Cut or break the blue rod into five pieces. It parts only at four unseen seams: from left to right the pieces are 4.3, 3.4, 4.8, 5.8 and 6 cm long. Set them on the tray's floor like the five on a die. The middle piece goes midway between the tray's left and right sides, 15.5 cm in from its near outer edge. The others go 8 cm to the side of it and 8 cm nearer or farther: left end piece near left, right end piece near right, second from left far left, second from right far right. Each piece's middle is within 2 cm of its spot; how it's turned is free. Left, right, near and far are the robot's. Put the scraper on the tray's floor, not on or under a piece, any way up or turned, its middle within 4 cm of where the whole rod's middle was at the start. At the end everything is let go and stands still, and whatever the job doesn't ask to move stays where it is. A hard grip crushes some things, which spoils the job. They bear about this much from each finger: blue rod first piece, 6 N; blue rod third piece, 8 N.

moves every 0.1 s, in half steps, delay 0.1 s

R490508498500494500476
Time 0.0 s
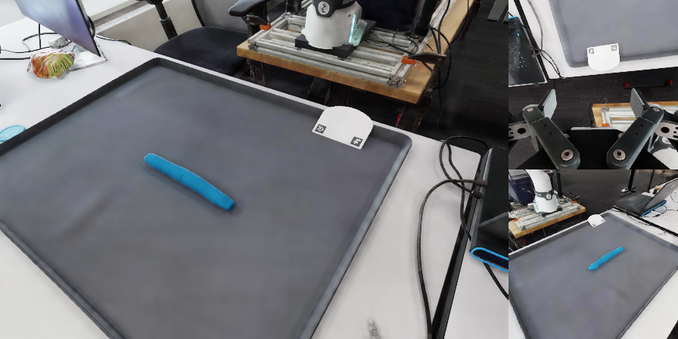C545 R519523390521597490433522571088e557441505

R481518495500488502476
R461538493499476504480
R439554488497466505490
R441552488497470505500
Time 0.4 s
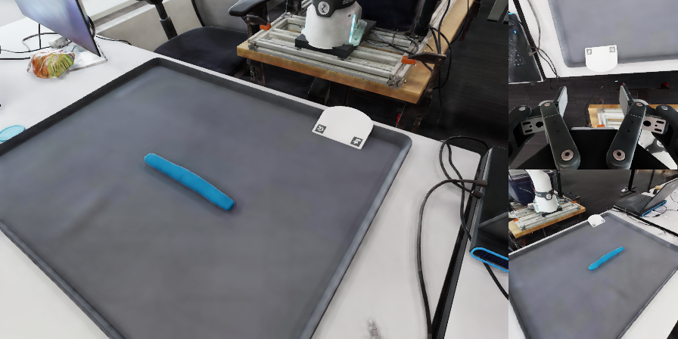C545 R517526390521597491429522567065e555441503

R435558487497466503500
R431560486497462505500
R436552485497464505500
R432554482496462507500
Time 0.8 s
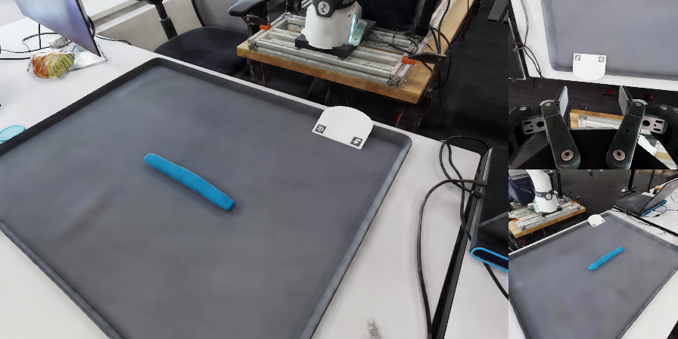C545 R509535389521598493419521554064e550440497

R429556479496458507500
R433548478496462507500
R429550477499460506500
R426554474499458506500
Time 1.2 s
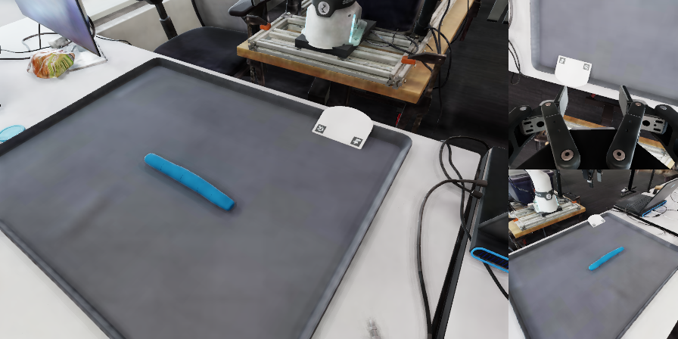C545 R500544388519598496410519538064e545439490

R430548475499462506500
R426552474497460505500
R422556473496458507500
R427550476496462507500
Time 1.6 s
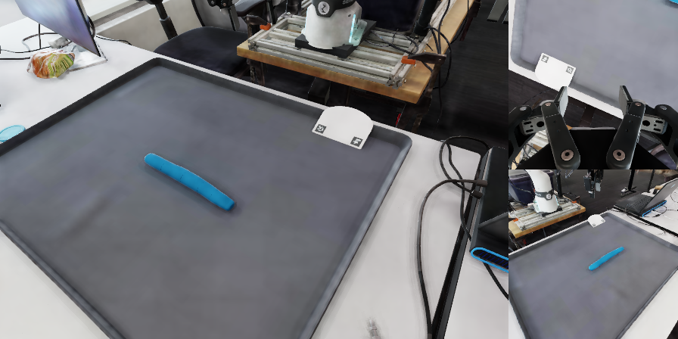C545 R493551387518598498404518523064e541440483

R424552476496460507500
R420556475496458507500
R426550476498462508500
R421554477498460508500
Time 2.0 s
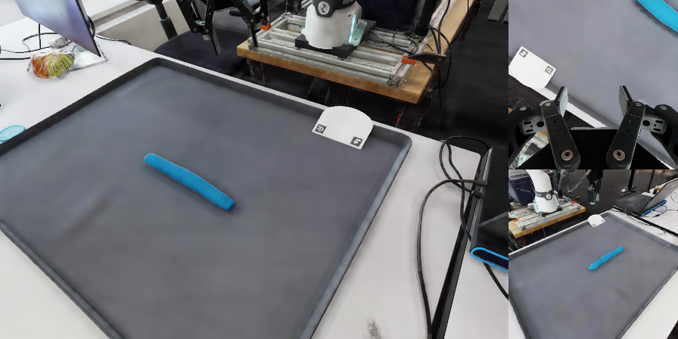C545 R483561384515599499401515501064e534442474

R417556476498458508500
R423550477497462505500
R419554477497462505500
R415558476496458507500
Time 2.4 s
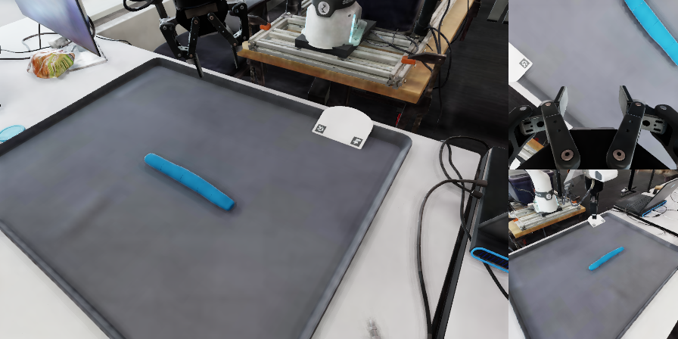C545 R475569383513599501402513483064e529445466

R421552477496462507500
R419556477496460507500
R417558476496458507500
R421550477498462508500
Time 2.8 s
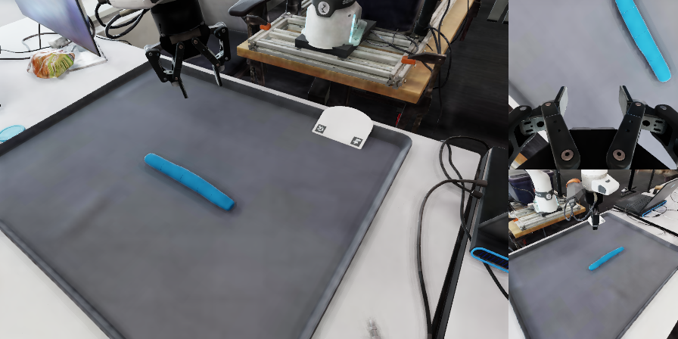C545 R466578381510599502407510465064e523449459

R419554477498460508500
R416558474496458507500
R424552474496462507500
R420556473496460507500
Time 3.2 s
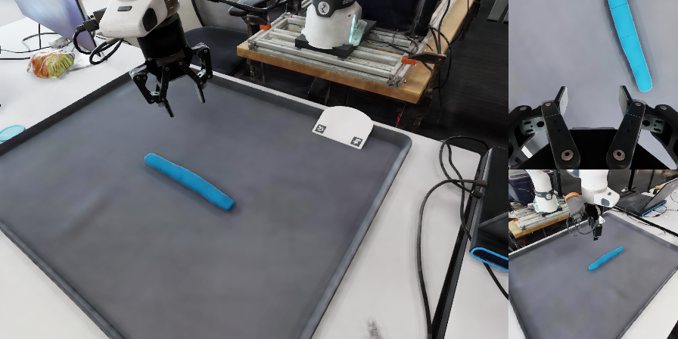C545 R456586380507600502415507448064e517454453

R420558473496460507500
R426554472497462505500
R430550473497464505500
R437542473495468505500
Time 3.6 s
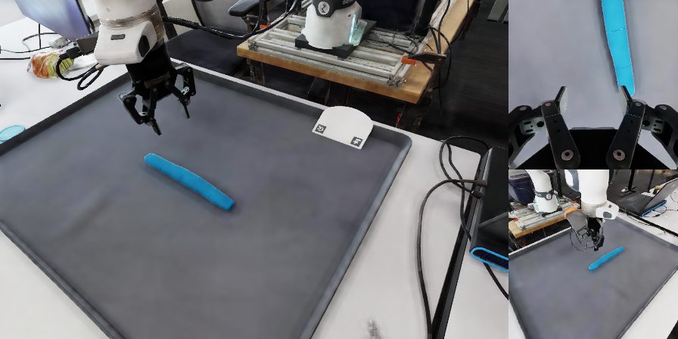C545 R447595379504600503425505434064e511460448

R444534474495472505500
R452526476495476505500
R458520480497480503500
R463514481497484503500
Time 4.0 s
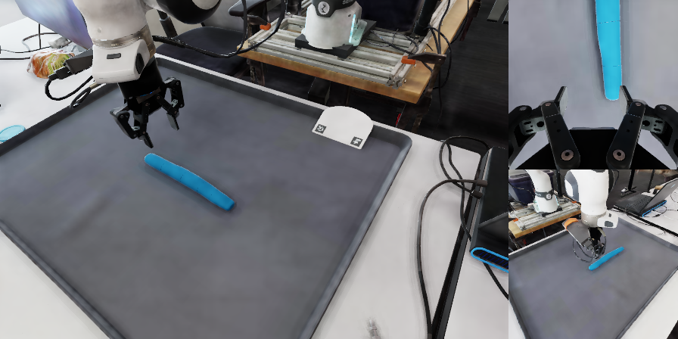C545 R442601377502600502434503425064e507465445

R467512482497486503500
R469510482497488503500
R469510482495488503500
R469512484495488503500
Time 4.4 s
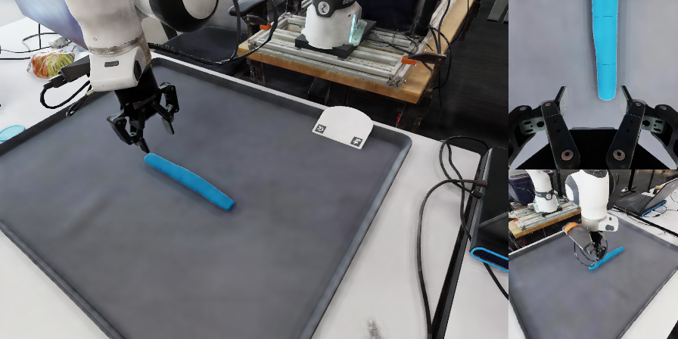C545 R439603377501600502438503422064e505468444

R471510485495488503500
R477506486497492503500
R480502487497494503500
R483498486498494501500
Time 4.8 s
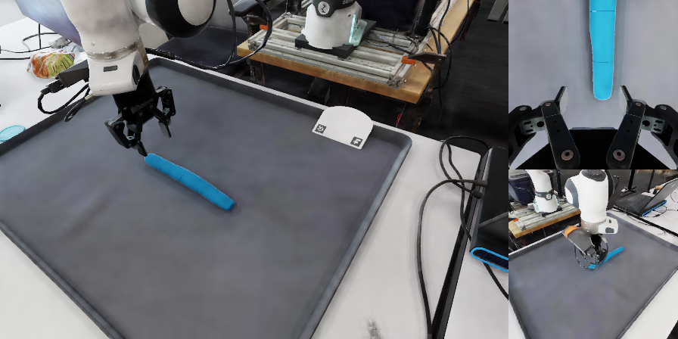C545 R437605376501600502440502420064e503469443

R485496486498494501500
R484496488
R488498491
R491500496
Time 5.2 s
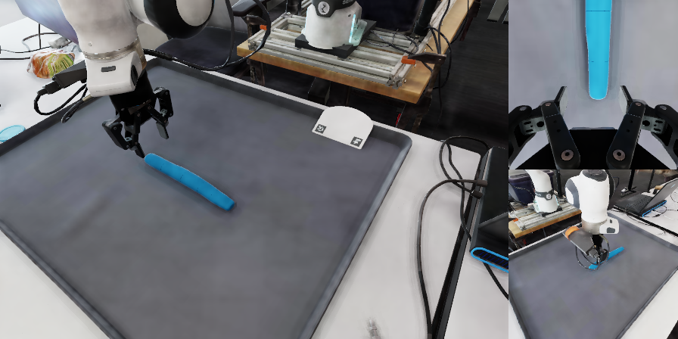C545 R436604375500600501442501419064e503470443

R496500499
hold
hold
hold
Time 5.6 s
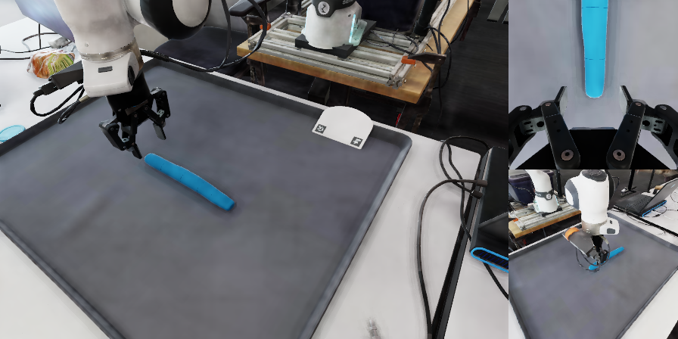C545 R435605375500600500443500418064e502470443

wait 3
R502506500
R502514500
R502532499
R503548497
R501556494
R498558491
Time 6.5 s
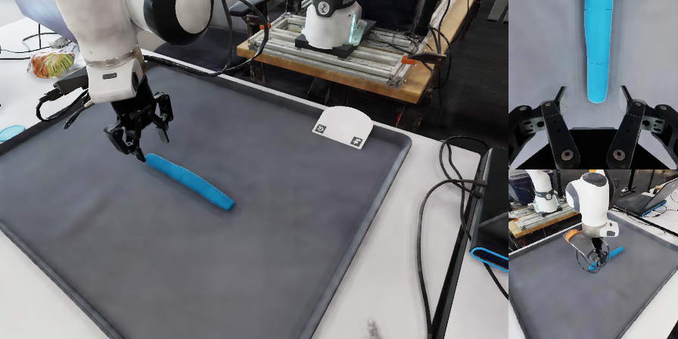C545 R436608375501600501443502418064e501472442

R496546491
R494534490
R492520490
R494512492
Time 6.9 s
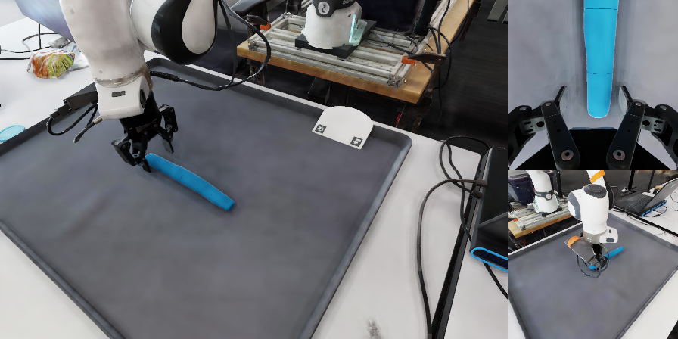C545 R436615375501600501443502418064e499476440

R494506492
R495504495
R495502495
R495502495
R495502495497502503460
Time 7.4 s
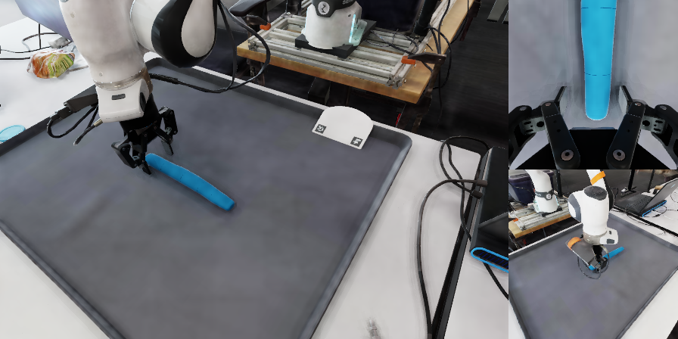C545 R436616375501600501443502418064e499477440

R497504495497502503460
R499504498500502502460
R500504500500502500460
R502502500500502500460
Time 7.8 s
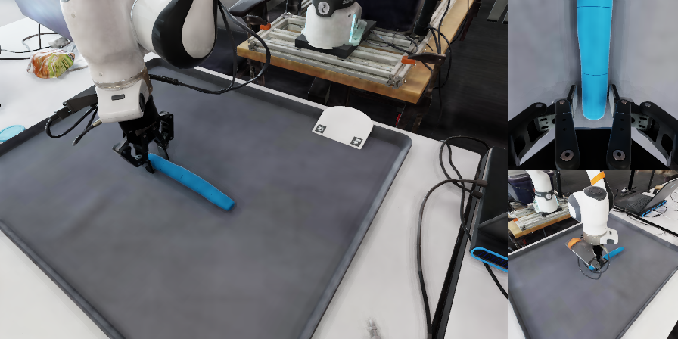C545 R435616374500600500443500418037e499477440

R503502503500502500468
R505504505502502500478
R505504505502502499481
R505504505502502499481
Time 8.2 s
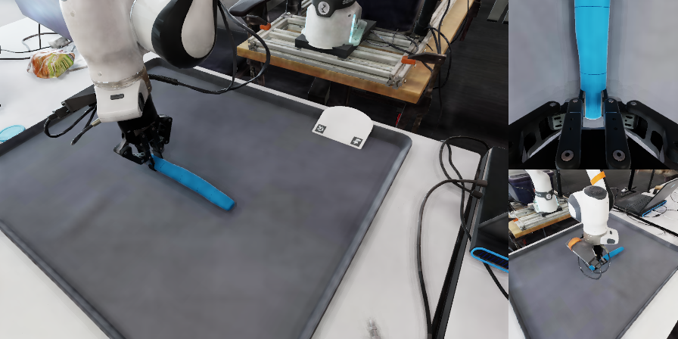C545 R435616373500600500443500418019e499477440

R505504505502502499481
R505504505
R505504505
R505504505
R505504505
R505498505507502496490
R505494505514500493490
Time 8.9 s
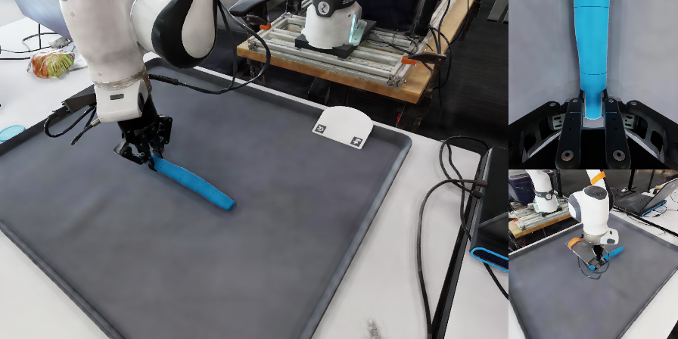C545 R435616373500600500442500418020e499477440

R514486518526500486490
R517480525533500481490
R510480519526500486490
R506482516523500491490
